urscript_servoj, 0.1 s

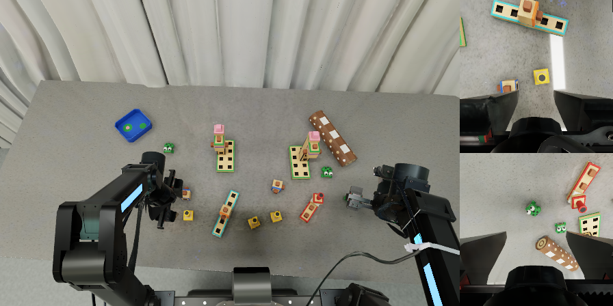R joints -19 72 46 -46 0 0, 246 -334 193, 28 -8 -96, 32 95 1, 79. L joints -1 105 53 -38 14 -82, 281 204 98, -2 -23 -97, -99 15 -2, 51. Camera 55 30 936, 43 1 -90, -1 -100 -2
servoj([-0.3242, 1.2619, 0.8099, -0.8053, 0.0020, 0.0018]) # right
rq_move(15) # right
servoj([-0.0108, 1.8308, 0.9170, -0.6703, 0.2486, -1.4299]) # left
rq_move(99) # left

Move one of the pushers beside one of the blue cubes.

servoj([0.0140, 1.8330, 0.8648, -0.6128, 0.2653, -1.4753]) # left
rq_move(95) # left
